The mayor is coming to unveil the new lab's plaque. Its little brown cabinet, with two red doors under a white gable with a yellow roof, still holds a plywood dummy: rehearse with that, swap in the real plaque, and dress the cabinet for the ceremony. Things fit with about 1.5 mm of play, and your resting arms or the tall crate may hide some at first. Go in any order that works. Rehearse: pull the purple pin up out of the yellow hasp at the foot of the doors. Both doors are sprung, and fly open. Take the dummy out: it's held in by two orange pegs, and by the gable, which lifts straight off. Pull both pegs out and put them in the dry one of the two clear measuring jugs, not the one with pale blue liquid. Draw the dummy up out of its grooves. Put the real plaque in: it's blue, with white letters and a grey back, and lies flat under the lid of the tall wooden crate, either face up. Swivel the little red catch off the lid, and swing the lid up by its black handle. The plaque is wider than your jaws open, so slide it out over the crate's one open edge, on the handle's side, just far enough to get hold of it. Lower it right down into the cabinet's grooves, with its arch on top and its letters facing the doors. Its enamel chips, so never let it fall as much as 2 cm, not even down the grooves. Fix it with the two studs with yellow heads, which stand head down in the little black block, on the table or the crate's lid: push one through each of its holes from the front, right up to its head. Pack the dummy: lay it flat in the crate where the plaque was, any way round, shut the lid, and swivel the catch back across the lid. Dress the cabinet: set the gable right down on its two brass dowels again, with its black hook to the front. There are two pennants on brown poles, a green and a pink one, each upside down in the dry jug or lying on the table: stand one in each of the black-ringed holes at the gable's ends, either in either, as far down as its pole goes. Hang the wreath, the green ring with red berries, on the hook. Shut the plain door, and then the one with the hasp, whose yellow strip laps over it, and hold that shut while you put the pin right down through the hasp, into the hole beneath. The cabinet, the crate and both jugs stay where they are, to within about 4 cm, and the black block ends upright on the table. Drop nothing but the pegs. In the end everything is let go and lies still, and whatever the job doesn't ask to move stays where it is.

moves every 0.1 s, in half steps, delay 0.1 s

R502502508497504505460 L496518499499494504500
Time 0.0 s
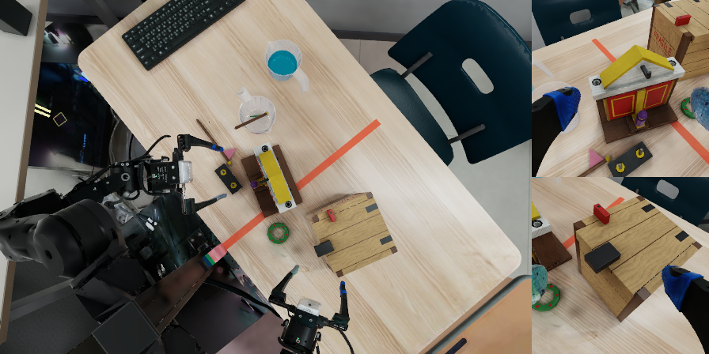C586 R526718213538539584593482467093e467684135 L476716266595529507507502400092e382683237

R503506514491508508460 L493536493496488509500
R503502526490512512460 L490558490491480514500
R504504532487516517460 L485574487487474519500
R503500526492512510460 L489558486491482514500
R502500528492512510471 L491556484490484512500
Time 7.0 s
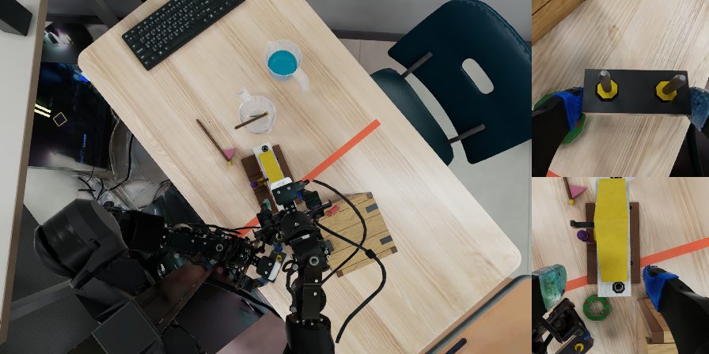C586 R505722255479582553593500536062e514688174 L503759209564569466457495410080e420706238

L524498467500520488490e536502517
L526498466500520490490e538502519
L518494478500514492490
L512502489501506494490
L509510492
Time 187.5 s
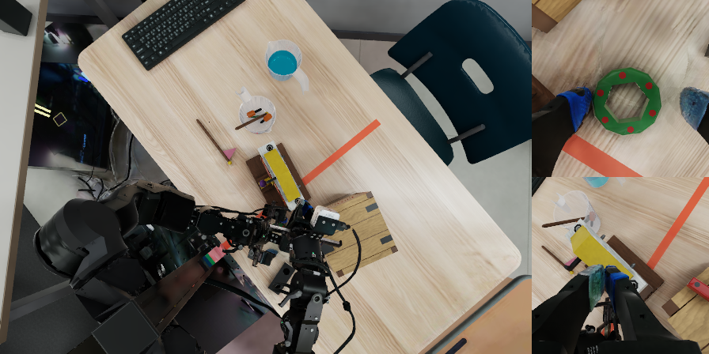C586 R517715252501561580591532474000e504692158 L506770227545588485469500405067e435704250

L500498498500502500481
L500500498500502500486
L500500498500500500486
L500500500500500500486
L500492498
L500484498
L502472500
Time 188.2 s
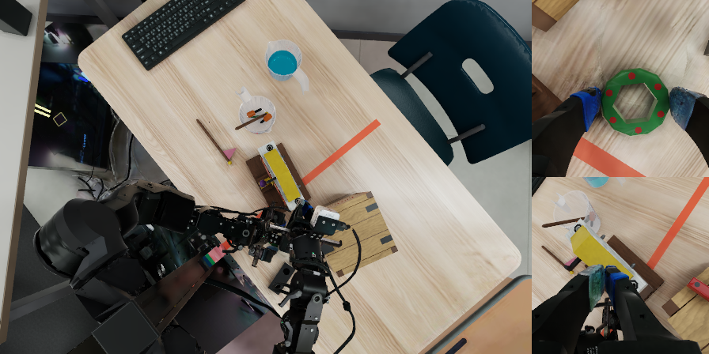C586 R517715252501561580591532474000e504692158 L506768227545588485468500405057e434704251

L502466502
L502464500
L504464499
L504478501
L505490503
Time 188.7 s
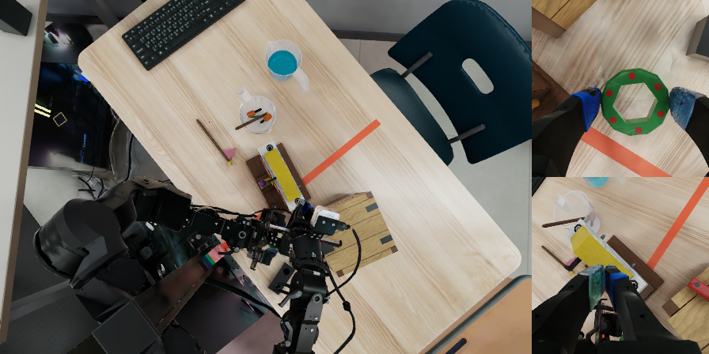C586 R517715252501561580591532474000e504692158 L506762226544588485467500405057e433704252

L503498505
L503498504
L503498504
L503498504
hold
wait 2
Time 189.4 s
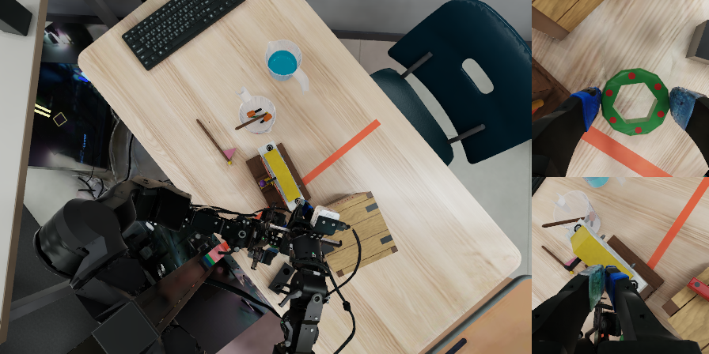C586 R517715252501561580591532474000e504692158 L506761227545588485468500405057e432704253

hold
L493492505502500491490
L488486511507502482490
L476480513513504475490
L469474510515504471490
L465470507514504469490
L465468509516506466490
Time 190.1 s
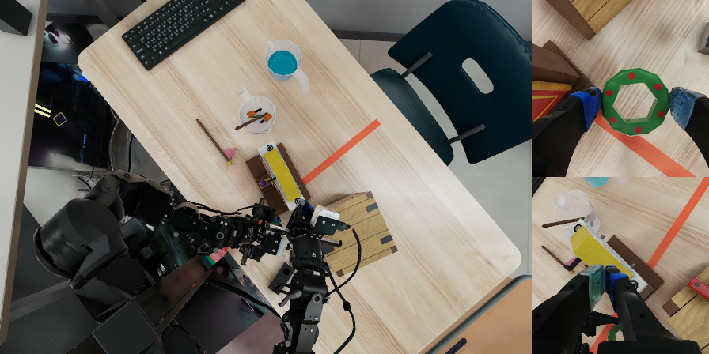C586 R517715252501561580591532474000e504692158 L503755231563578494470516406057e422702256

L463464509516506466490
L463460509514506469490
L464450515515506471490
L464442523516504468490
L471454540517504470490
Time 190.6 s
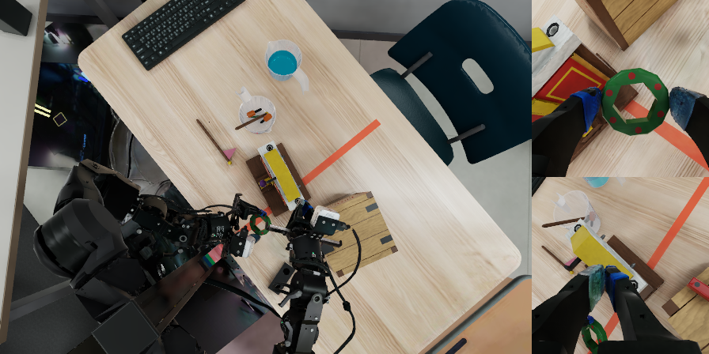C586 R517715252501561580591532474000e504692158 L495743237584554502477539411057e408697261

L476472552513502475490
L484480552513500481490e469476506
L489492555516498478490e476488493
L491496559517496470490
L490504553518494470490
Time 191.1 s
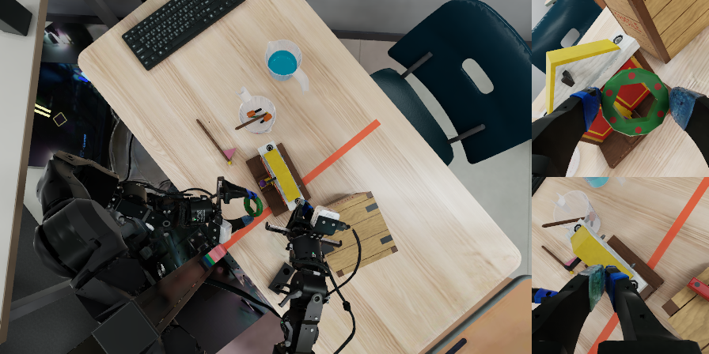C586 R517715252501561580591532474000e504692158 L491735250596527507490556417057e400692263

L494504544518496470490
L501500526518496470490
L504496522518496470490e508532447
L508492511516496468490e513536440
L505494513516492468490
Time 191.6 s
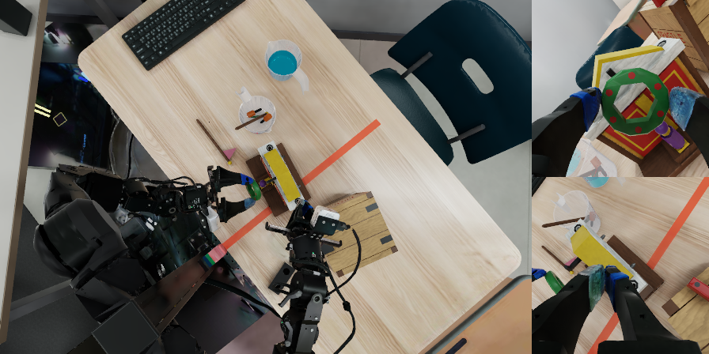C586 R517715252501561580591532474000e504692158 L492732257599495512512568428057e402696256

L507492503516496468490
L511488504518496470490
L516490507514496477490e537524458
L516496509507496486490e530518466
L516496511504496491490
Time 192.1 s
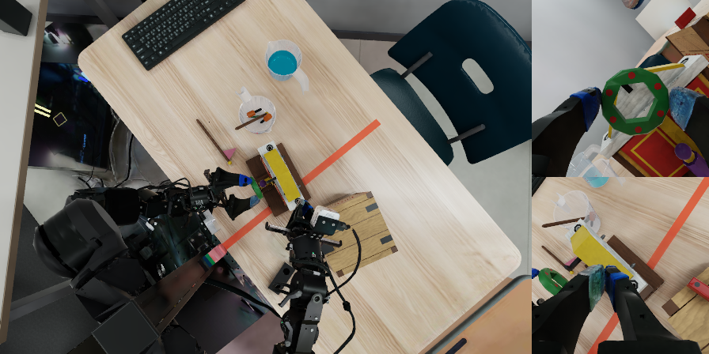C586 R517715252501561580591532474000e504692158 L493729257595472512529572437057e409702247

L516496507505498493490
L511496502
L506498501e508504488
L504498501e506504489
hold
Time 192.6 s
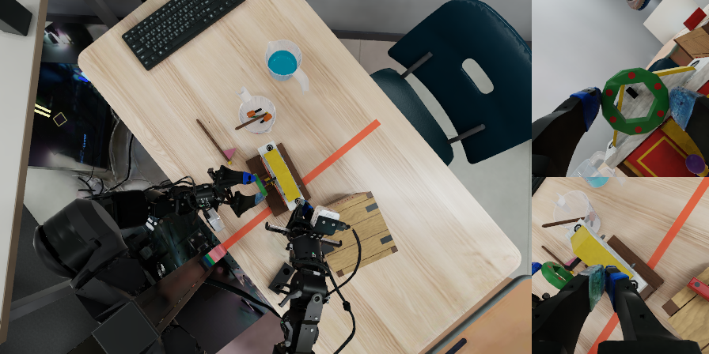C586 R517715252501561580591532474000e504692158 L495728259594467512533573440057e412704245

L501502496
L501502494
L501502496
hold
hold
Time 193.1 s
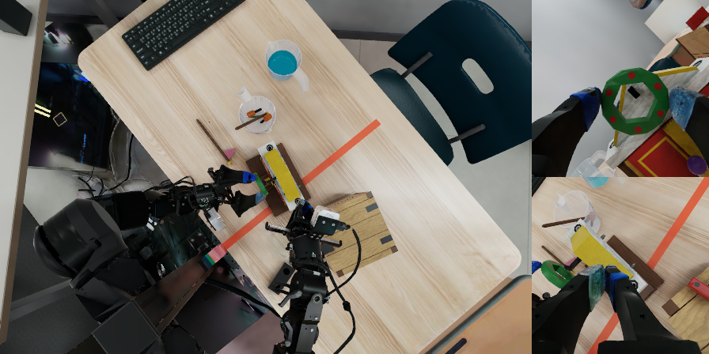C586 R517715252501561580591532474000e504692158 L495728259594467513534572440057e413704244

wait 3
L513500502500506498490
L524500506502510498490
L529496515
L530496517e527506495
L525500511e528506486
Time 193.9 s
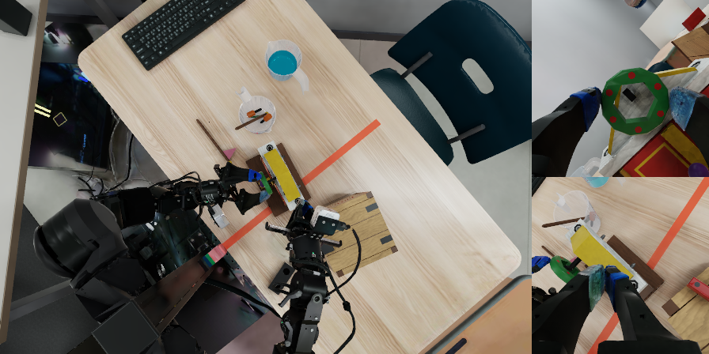C586 R517715252501561580591532474000e504692158 L499729259594467507530573438057e416704245

L520502518
L509510515
L504516507
L501510506
L503502505
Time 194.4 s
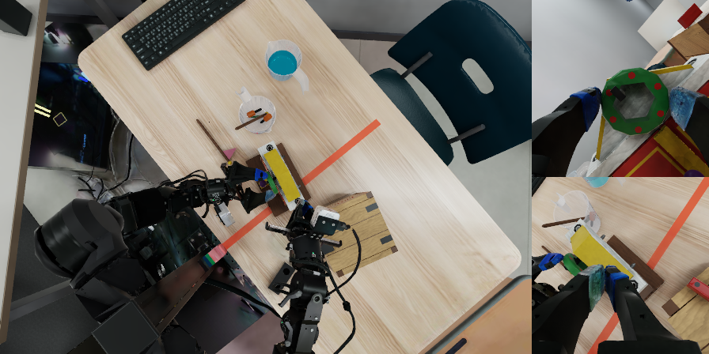C586 R517715252501561580591532474000e504692158 L502731260594466507530572438057e422706244

L501502506500498500520
L501502506500498500520
L501500506500498500513
L501496506
L501496504
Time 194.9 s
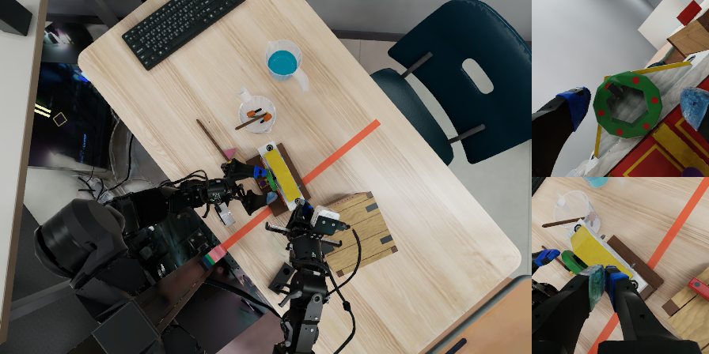C586 R517715252501561580591532474000e504692158 L502732260594467507530572438075e423706244

L501498504
hold
L475504495
L448508484
L436520486500500512460
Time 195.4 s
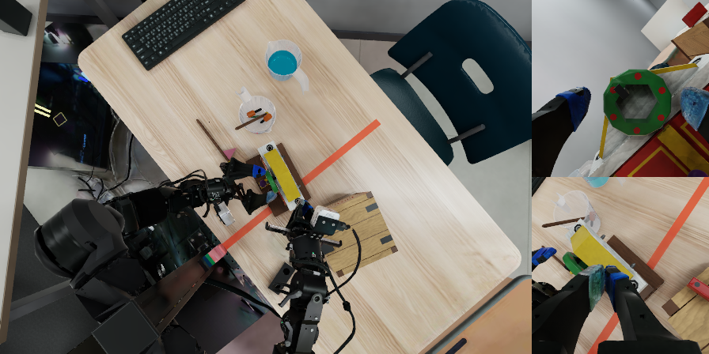C586 R517715252501561580591532474000e504692158 L498731260593465508532572438075e420705243

L438526496500500520460
L453526509502500530469e436484488
L466528515503500538488e437480490
L467522529501494536500
L466524525502496538500
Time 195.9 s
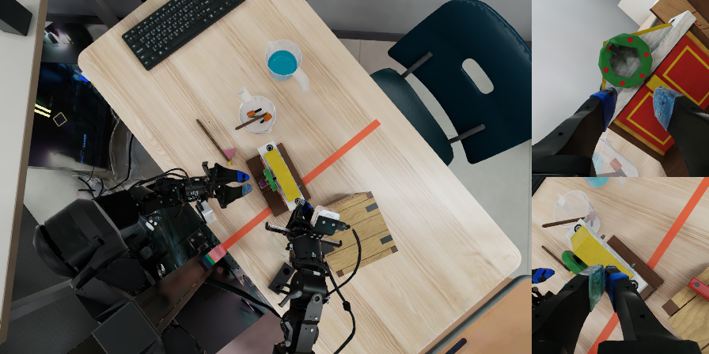C586 R517715252501561580591532474000e504692158 L489738263599488510515578440031e407702242

L467526517502498538500
L466524515502498538500
L465524517502498538500
L465524517502500538500
L465524519503500538500
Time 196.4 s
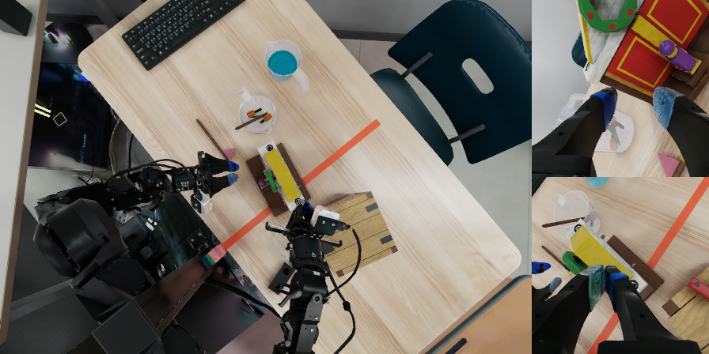C586 R517715252501561580591532474000e504692158 L481745269596523514489580441031e395695245

L465522521503500538500
L466520523503500538500
L469518527504500540500
L471516526504500540500
L475512527505498538500
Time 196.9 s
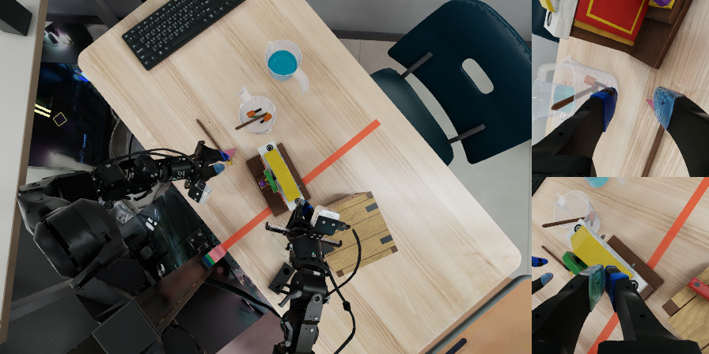C586 R517715252501561580591532474000e504692158 L472751277579559517460571442031e391690251

L479512527503498538500
L484510524503496536500
L493504526505496534500
L494506522503496536500
L500506518505496536500
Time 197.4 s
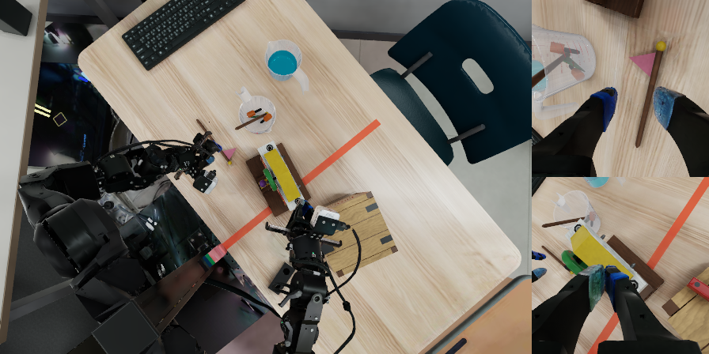C586 R517715252501561580591532474000e504692158 L466755283555581522441556442031e392690255

L504506511503496534500
L507508503501496535500
L507508503503496534500e547504554
L509508502505498536500
L502510508508502541500
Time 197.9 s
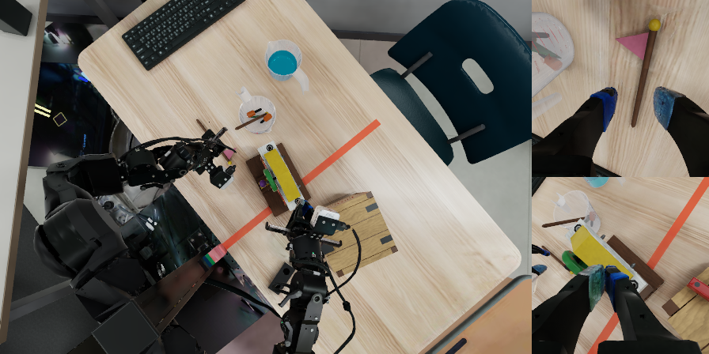C586 R517715252501561580591532474000e504692158 L466758285524594525430535438031e403694261

L507508505506502540500e572494553
L507508505508502539500
L509508506509504537500
L511510496505504538500
L508508498506504531500
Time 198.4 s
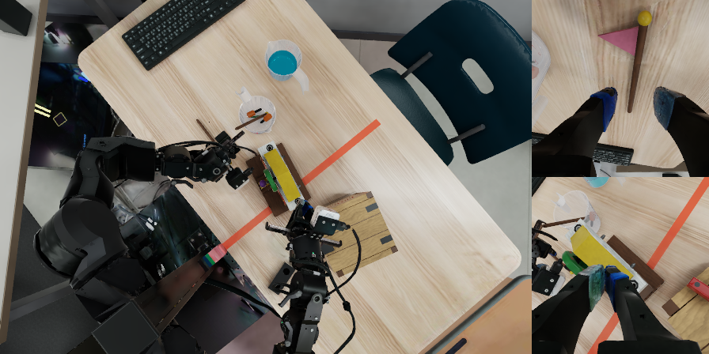C586 R517715252501561580591532474000e504692158 L466760286490595529422511438031e419694271

L511504502507504523500
L502504502503502514500
L500502502501502506500
hold
L496502501
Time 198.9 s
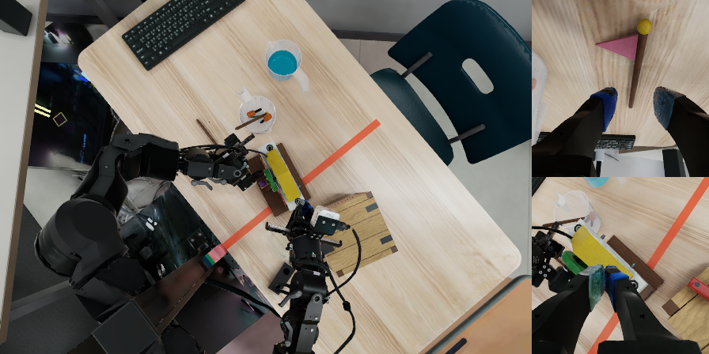C586 R517715252501561580591532474000e504692158 L468761285477592532421502439031e429694272

L496502501
L496502499
hold
hold
hold
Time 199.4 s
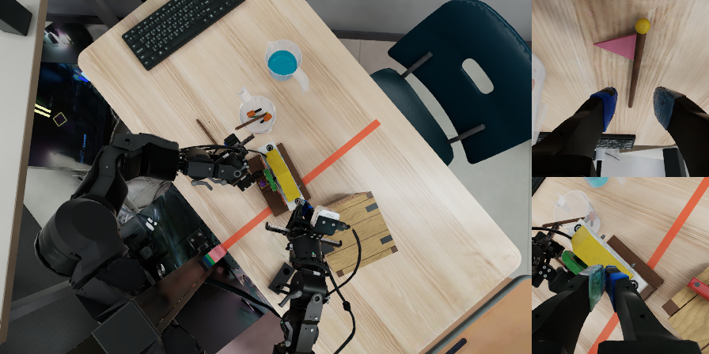C586 R517715252501561580591532474000e504692158 L467761285477592532420501440031e429694272

hold
L496506503502500500494
L495510503504500499494
L493514504506500499500
L490514502506500499500e507488513
L488516500504500501500e507486515
L492510512506502501500
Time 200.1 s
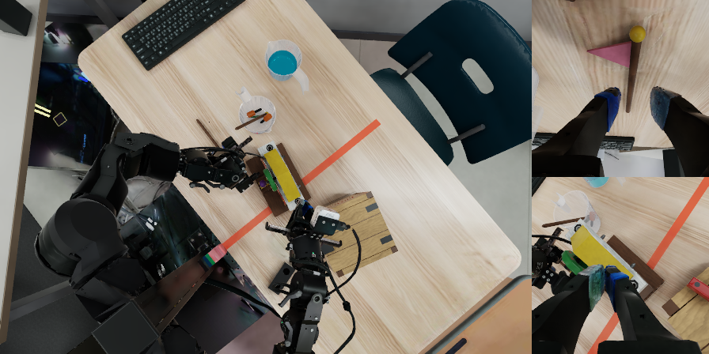C586 R517715252501561580591532474000e504692158 L466764285477591535420503440025e430693273

L498504513506500499500
L497506507
L495510505504500499500
L493512505
L493514505504500499500
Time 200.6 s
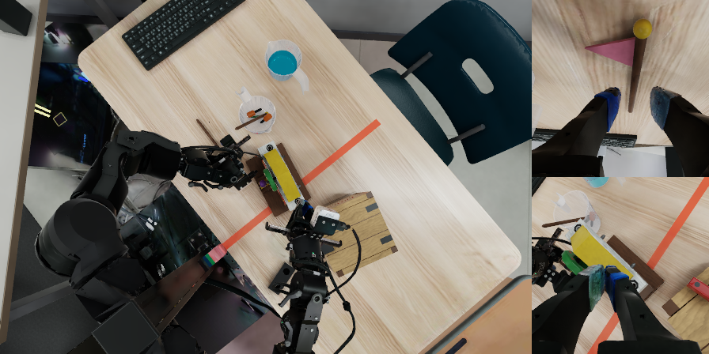C586 R517715252501561580591532474000e504692158 L465766288478589539420506441025e430692274

L493512504
L494512499
L496514501
L495514505
L495510503
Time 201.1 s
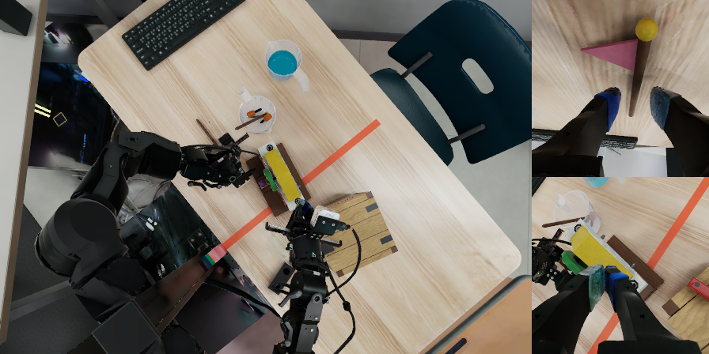C586 R517715252501561580591532474000e504692158 L464768289478589540420507441025e430693273

L498510498
L499514496
L500500500
L500500500500500500500
hold
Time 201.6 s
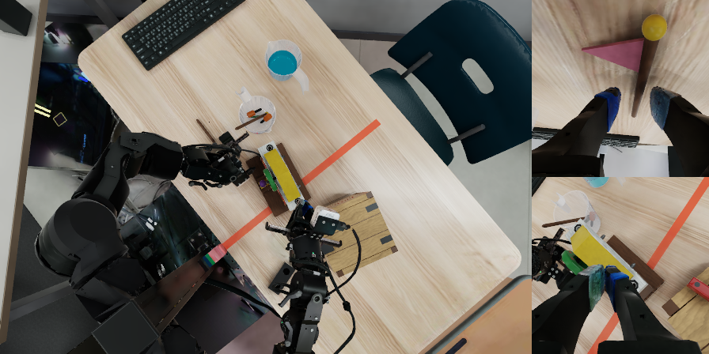C586 R517715252501561580591532474000e504692158 L464769291478588542419507441025e431693273

hold
hold
L500504498
L500504498500500500475
L502504498500500500475
L502502498500500498489
